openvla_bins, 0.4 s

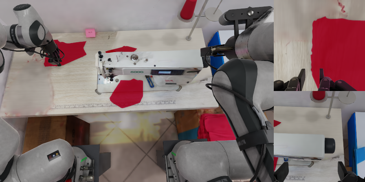R 281 -139 578, -1 -16 99, 100 -9 0, 89. L -463 -171 977, 3 50 86, -10 -86 50, 30. Camera 896, 1 -33 -94

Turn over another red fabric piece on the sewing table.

128 128 128 128 128 128 254 128 130 133 128 128 128 86
